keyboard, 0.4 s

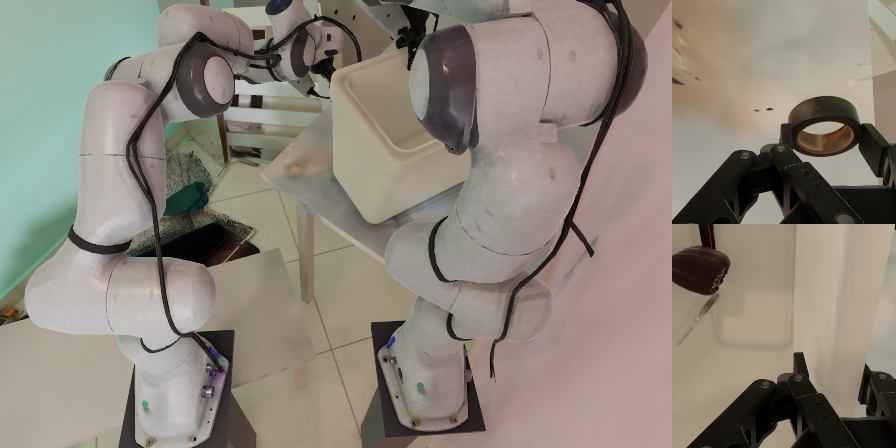R 184 578 876, 10 99 12, -53 -5 85, 35. L 38 792 1059, 42 85 31, -62 3 79, 53. Camera 916, 3 81 58, 100 -4 0

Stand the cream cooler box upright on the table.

R> a4 f5 w6 k1 l1 x35 L> d37 f24 w1 k1 j1 x40
